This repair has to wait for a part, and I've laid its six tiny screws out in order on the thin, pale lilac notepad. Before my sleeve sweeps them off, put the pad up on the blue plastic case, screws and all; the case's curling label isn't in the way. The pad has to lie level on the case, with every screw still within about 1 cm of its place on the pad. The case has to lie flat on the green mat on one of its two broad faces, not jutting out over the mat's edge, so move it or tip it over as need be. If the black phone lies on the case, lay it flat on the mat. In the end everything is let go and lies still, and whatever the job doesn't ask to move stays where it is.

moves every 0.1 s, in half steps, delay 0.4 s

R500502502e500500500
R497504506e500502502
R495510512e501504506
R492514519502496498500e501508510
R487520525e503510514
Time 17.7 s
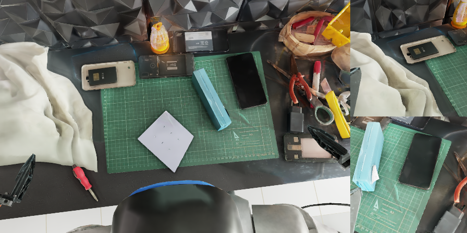C577 R563612280458560568587505549083e580608217 L425615264524531592597498476082e431632204

R483524530502494498500e502512518
R476528536502494498500e504514522
R470530541502494498500e504514524
R462534542504492498500e503516528
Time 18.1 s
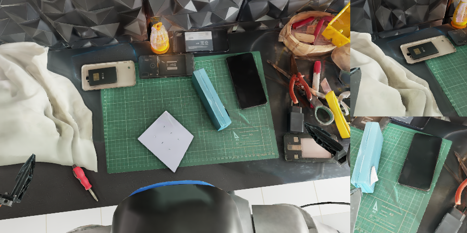C577 R563614282458560568587505549083e580609218 L425615264524531592597498476082e431632204

R455534544504492498500e501516530
R447534545506492501500e501518532
R441534544504492502500e501514534
R435532544506492503500e500514538
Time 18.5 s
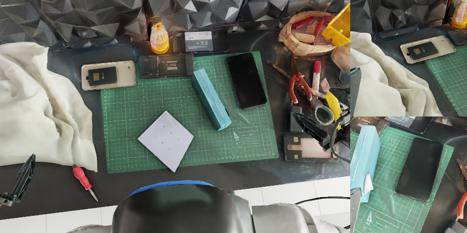C577 R559618288457559568586504551083e580611221 L425615264524531592597498476082e431632204

R432532539504492502500e498514540
R426530535504494502500e498512542
R425530529502496504500e496510542
R423530523e496508542
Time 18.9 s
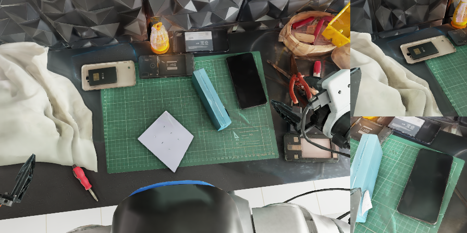C577 R551624296454557568584504553083e581614227 L425615264524531592597498476082e431632204

R424528519500498504500e494508542
R426528513498498502500e494504542
R431530505496500502500e492502541
R438532498492502499500e492502539
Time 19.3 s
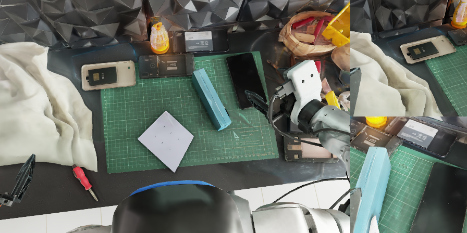C577 R540630303452555568584505555083e580617234 L425615264524531592597498476082e431632204

R442532492492504499500e490500537
R451532489490504495500e490498537
R457534486491506493500e490496535
R466532483489506491500e491496533
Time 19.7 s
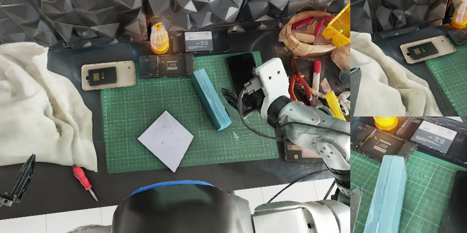C577 R529636305453556568584507553083e579618241 L425615264524531592597498476082e431632204

R474532479489506491500e491496529
R480528478489506489500e491494525
R486524481491506489500e492494523
R490520481493504487500e494492521
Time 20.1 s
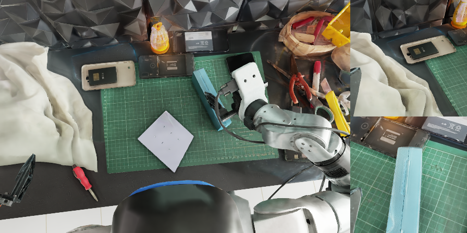C577 R522643304458562566587507549083e577618247 L425615264524531592597498476082e431632204

R494518483493504489500e494494518
R493512485497502492500e494494516
R495506489499502494500e497496512
R495498493e497496508
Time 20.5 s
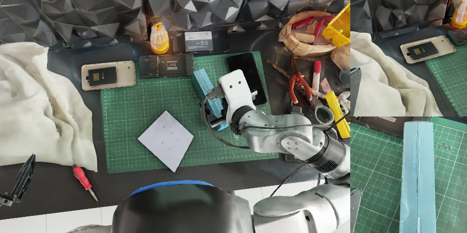C577 R520649301466570563590504544083e576618251 L425615264524531592597498476082e431632204

R494490497e497496506
R492488501
R492486501
R492486501
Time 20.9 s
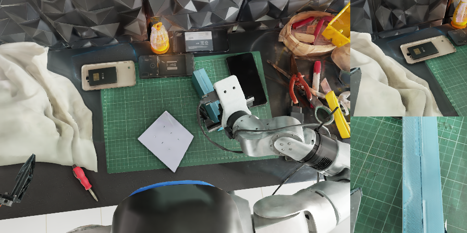C577 R520653299473575561591501540083e575617253 L425615264524531592597498476082e431632204

R492486501
R494488503
R496492504
R498494504
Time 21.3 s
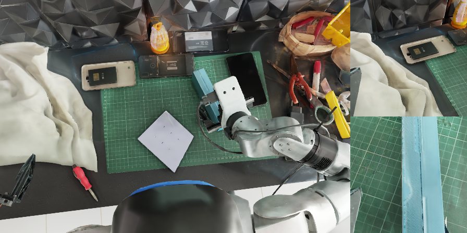C577 R520653298473575560592500540083e575617253 L425615264524531592597498476082e431632204

hold
hold
hold
hold
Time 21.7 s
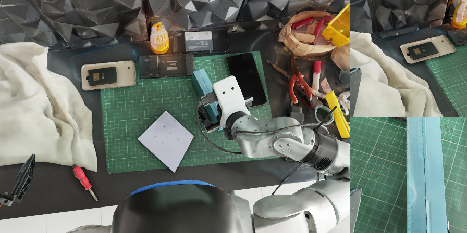C577 R520652298472574561591500541083e575617254 L425615264524531592597498476082e431632204

R497514506498500500480
R495528512498500500480
R495538514498500498479
R499540514500500496489
R501532510500500496491
R501526506
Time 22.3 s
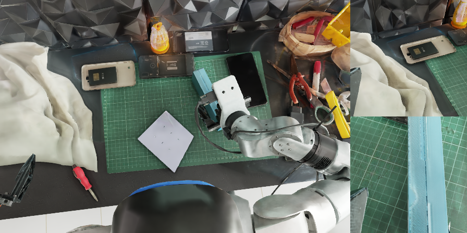C577 R519652299471574561591501541069e574618254 L425615264524531592597498476082e431632204

R502516500498500498460
R500512498498500500460
R500508498498500500464
R500508498498500500473
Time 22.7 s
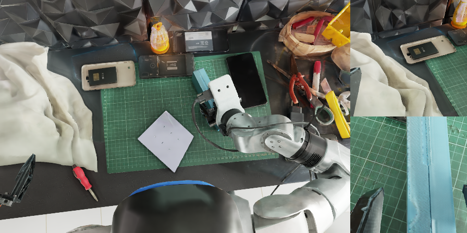C577 R518657301472573562591500541051e573621255 L425615264524531592597498476082e431632204

R500508496498500500473
R500508496498500500473
R500496496
R500484496
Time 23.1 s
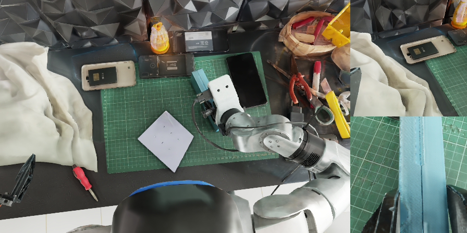C577 R518658302472573562591500541028e572622254 L425615264524531592597498476082e431632204

R500474496
R500466498
R498470502
R498480502
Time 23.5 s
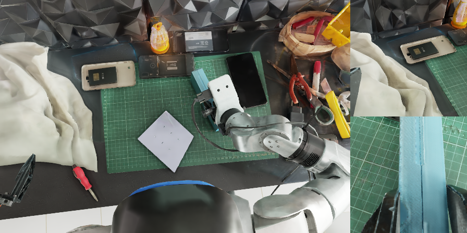C577 R518658302472573562591500541028e572622255 L425615264524531592597498476082e431632204

R498488504
R499488506
R499488506
R499490506
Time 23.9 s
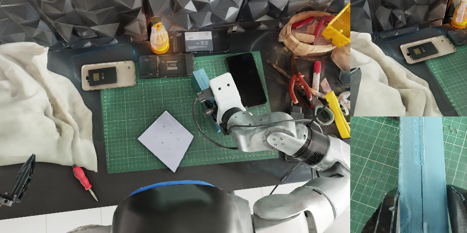C577 R518655301472575560591501541028e573620256 L425615264524531592597498476082e431632204

R500492504
R500494502
R500496502
hold
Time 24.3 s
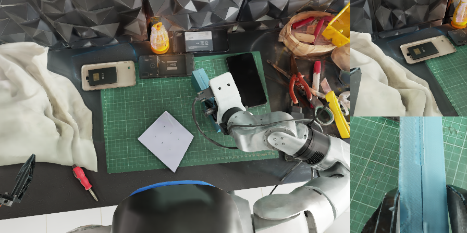C577 R518654301472575560591501541028e573619256 L425615264524531592597498476082e431632204

hold
hold
R498500502502494496490
R494500503505488492490
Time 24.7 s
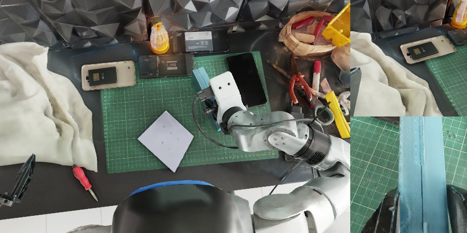C577 R518653301472574561591500541028e573619256 L425615264524531592597498476082e431632204

R489500507510476483490
R489504511510470477490
R487506511513464473490
R487510509513464473490
R485512507516462476490
R487510509518462476490
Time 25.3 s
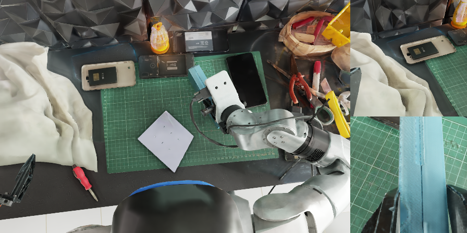C577 R516652302470572562587494549028e572618258 L425615264524531592597498476082e431632204

R487508509520462476490
R485506507522462478490
R487508505524462480490
R491508505526462480490
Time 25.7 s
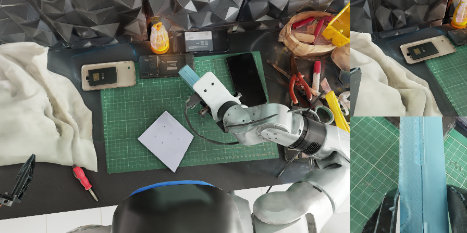C577 R513652304466571561572478566028e571616261 L425615264524531592597498476082e431632204

R489504507530462483490
R485504505530462485490
R485504505529460489490
R488504503529460489490
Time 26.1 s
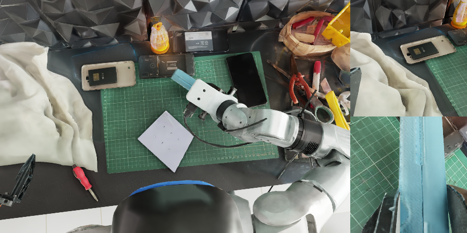C577 R511654305460569561552462577028e570615262 L425615264524531592597498476082e431632204

R493506505531460491490
R494512499531460491490
R494516497531468493490
R495520493531474493490
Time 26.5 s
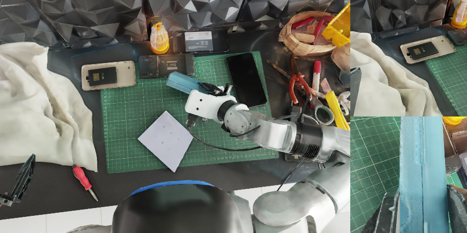C577 R509654306451562561530446579028e572613261 L425615264524531592597498476082e431632204

R497524492525486494490
R497524492518492498490
R496518496510498499490
R498514498
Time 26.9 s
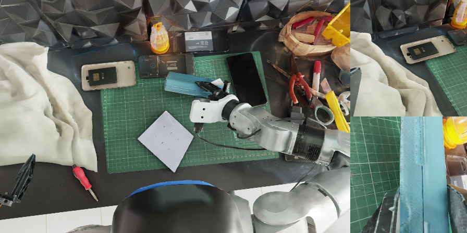C577 R508656307441554561512432572028e573612259 L425615264524531592597498476082e431632204

R498508498502500500519
R502508498500500498519
R502508496500500498516
R502508496
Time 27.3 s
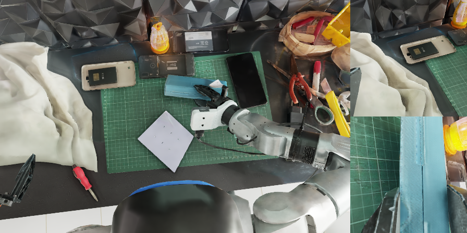C577 R508659306439549563508425565028e573615258 L425615264524531592597498476082e431632204

R500506496
R502506498
R502504498
R500502500498500500519
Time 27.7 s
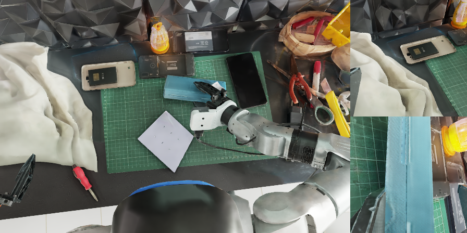C577 R508659306439548563508424565045e573615258 L425615264524531592597498476082e431632204

R500500500500500500519
R500500500500500500510
hold
hold
